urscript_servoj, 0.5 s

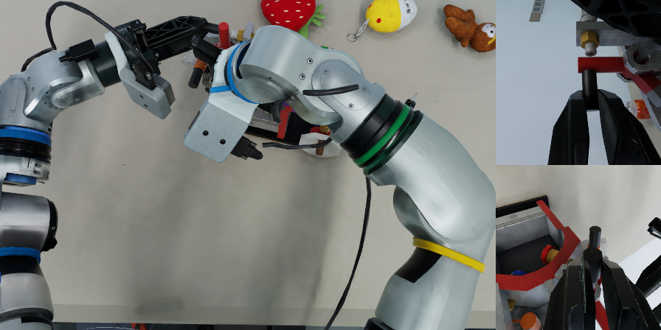R joints -111 -42 71 16 1 -14 70, 361 -1 220, 42 38 -82, 22 84 50, 12. L joints -72 45 -24 50 31 -60 -14, 418 18 250, 45 -89 0, 0 0 -100, 11. Camera 80 -42 663, 36 0 -93, 0 -100 0
servoj([-1.9330, -0.7269, 1.2421, 0.2871, 0.0219, -0.2462, 1.2280]) # right
rq_move(216) # right
servoj([-1.2532, 0.7929, -0.4196, 0.8802, 0.5362, -1.0525, -0.2483]) # left
rq_move(222) # left

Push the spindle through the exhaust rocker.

servoj([-1.9363, -0.7045, 1.2468, 0.3833, 0.0234, -0.3197, 1.2301]) # right
rq_move(255) # right
rq_move(255) # left
